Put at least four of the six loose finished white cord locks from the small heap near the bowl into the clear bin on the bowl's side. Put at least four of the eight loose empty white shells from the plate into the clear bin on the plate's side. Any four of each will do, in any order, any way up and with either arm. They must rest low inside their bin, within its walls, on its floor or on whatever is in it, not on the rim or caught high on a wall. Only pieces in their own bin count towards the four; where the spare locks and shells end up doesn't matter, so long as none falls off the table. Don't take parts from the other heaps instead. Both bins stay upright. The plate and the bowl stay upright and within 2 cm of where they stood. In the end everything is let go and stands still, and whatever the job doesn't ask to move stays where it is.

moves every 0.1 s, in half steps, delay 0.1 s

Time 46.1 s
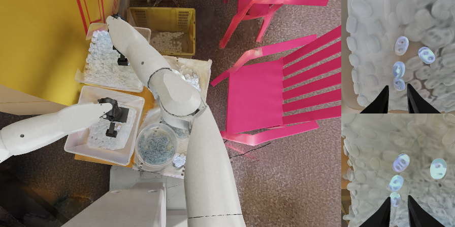C580 R448718363499600500400499505022e508635278 L440730286501600499402501518023e345645241

R503420507502500500520 L495382505502500500519
R505412507502500500512 L495370507502500500512
R506414509 L496374509
R505436505 L497404504e486464508
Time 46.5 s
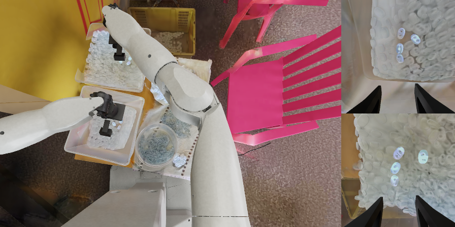C580 R448705364499600500400499505040e514631280 L439709287500600499402500518041e342639243

R504450503 L498428502e489472506
R502474500 L498466500
R504492503 L495496495
L497506495
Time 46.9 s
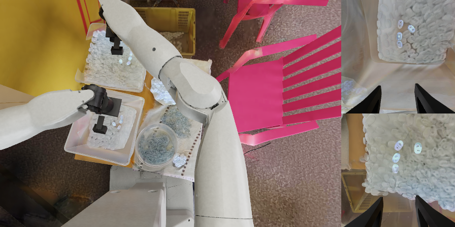C580 R448696365499600501400498505040e517627282 L439695289501600501402501519041e340633244

L497504495
L497504495
L496504497
L496504497
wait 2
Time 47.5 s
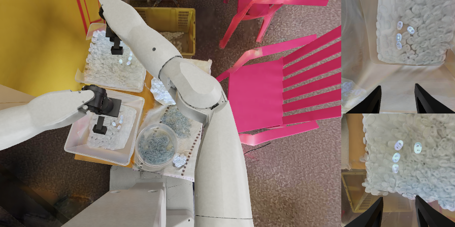C580 R448696365499600501400498505040e517627282 L439696288501600501402500518041e340633244

hold
hold
hold
hold
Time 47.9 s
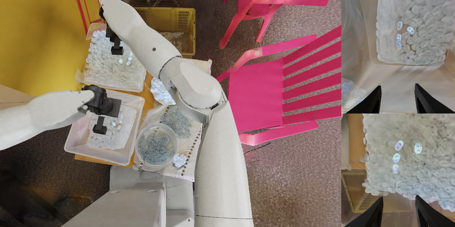C580 R448696365499600501400499505040e517627282 L439696288500600501402500518041e340633244

hold
hold
hold
hold
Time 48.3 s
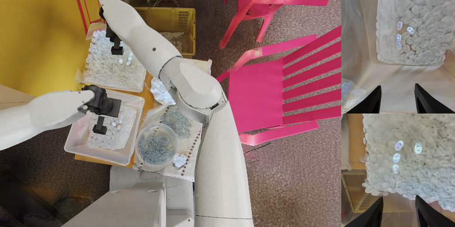C580 R448696365499600501400499505040e517627282 L439696288500600501402500518041e340633244

hold
hold
hold
hold
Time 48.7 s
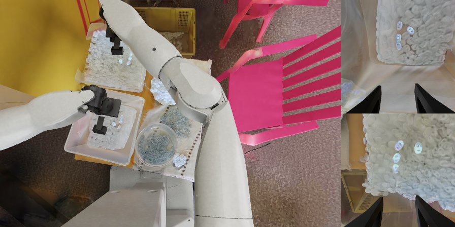C580 R448696365499600501400499505040e517627282 L439696288500600501402500518041e340633244

done
